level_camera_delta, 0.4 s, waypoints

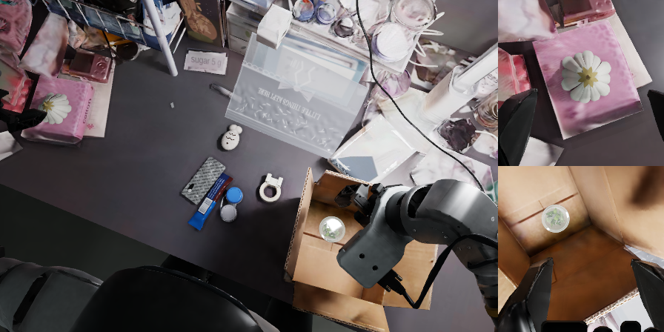R 145 540 79, -26 95 14, -73 -29 62, 57. L -378 614 273, 30 79 53, 88 -1 -47, 76. Camera 727, 0 97 26, 100 0 0

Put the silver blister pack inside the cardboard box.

R410440550510501515501 L500500500500500500501
